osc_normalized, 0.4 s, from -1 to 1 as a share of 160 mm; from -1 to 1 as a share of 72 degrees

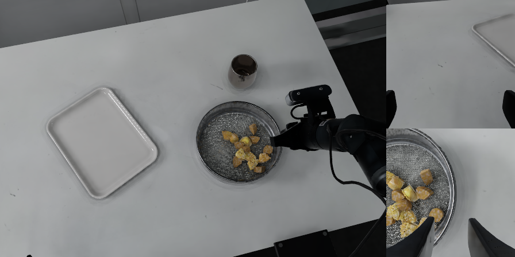R 310 -323 115, 39 8 -92, -1 -100 -9, 29. L 172 300 129, 90 5 -43, 2 -100 -8, 100. Camera 114 -47 765, 37 -9 -93, -23 -97 0

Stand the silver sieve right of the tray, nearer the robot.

done
